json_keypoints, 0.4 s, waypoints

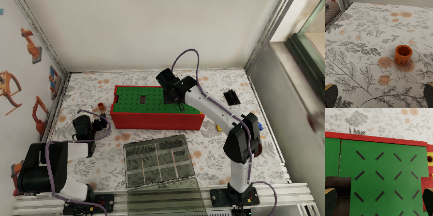R 411 -101 185, 57 -22 -79, -7 -97 22, 92. L 386 339 65, 88 19 -43, 20 -98 -1, 93. Camera -102 16 879, 54 -3 -84, -5 -100 1
{"right": {"points": [343.3, -74.8, 280.3, 415.2, -46.4, 172.9, 407.8, -155.1, 197.2]}, "left": {"points": [280.1, 316.6, 117.1, 397.3, 284.1, 64.1, 374.2, 394.7, 65.8]}}

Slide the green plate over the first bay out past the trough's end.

{"right": {"points": [344.1, -76.7, 260.7, 414.6, -48.9, 151.8, 407.4, -158.6, 177.8]}, "left": {"points": [280.0, 316.5, 117.0, 397.3, 284.1, 64.2, 374.2, 394.7, 65.9]}}
